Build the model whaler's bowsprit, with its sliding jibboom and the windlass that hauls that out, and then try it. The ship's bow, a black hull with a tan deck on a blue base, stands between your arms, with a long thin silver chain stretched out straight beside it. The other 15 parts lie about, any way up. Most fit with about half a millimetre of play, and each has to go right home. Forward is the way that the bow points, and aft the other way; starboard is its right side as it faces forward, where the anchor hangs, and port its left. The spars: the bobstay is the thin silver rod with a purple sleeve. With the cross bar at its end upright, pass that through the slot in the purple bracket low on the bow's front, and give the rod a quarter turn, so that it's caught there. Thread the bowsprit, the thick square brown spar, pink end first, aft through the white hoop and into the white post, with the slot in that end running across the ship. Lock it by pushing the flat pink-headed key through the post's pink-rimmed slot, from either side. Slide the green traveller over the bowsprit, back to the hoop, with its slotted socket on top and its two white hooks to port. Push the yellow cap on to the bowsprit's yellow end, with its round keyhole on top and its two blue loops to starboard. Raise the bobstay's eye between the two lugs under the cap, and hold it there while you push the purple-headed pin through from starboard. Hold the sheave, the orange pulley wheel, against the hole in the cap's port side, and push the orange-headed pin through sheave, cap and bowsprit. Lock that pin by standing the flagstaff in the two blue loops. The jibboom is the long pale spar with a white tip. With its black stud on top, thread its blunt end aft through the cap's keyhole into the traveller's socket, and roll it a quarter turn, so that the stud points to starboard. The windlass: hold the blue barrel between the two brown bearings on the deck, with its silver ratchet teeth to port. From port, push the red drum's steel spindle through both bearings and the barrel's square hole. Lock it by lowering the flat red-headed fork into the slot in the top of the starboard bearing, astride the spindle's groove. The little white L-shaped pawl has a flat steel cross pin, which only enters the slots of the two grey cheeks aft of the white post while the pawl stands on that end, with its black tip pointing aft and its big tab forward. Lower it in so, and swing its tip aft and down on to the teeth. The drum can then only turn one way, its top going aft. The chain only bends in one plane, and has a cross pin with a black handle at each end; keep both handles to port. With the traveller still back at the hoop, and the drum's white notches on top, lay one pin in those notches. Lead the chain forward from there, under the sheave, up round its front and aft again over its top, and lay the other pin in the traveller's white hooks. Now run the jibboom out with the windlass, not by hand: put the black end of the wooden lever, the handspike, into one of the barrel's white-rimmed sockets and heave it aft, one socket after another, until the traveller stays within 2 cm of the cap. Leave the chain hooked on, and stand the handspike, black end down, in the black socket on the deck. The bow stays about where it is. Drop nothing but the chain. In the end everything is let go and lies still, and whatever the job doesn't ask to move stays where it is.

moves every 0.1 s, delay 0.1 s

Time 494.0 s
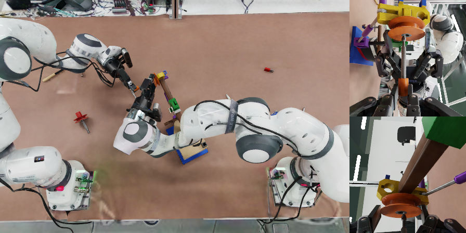C570 R476709369529506595505600492064e562654295 L455710355570500428501400501016e371626331

L500498497
L500498497
L500498497
L500498497
L500499497
L501500497
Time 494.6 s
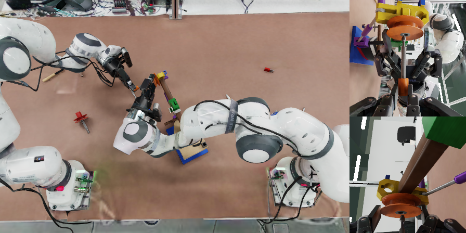C570 R476709369529506595505600492064e562654295 L455710355570501428502400500016e371625331

L501501498
hold
hold
L501501502
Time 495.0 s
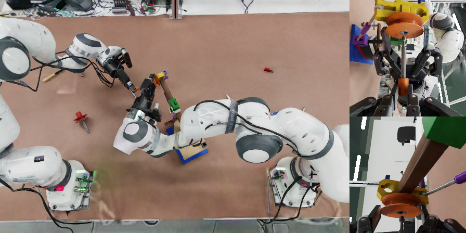C570 R476709369529506595505600492064e562654295 L455709354569501428502400500016e371625331

L501501502
L501501502
L501501502
L501500503
L501499504
L503499504
L504499505
L506499505
L507499506
L507499506
L508499507
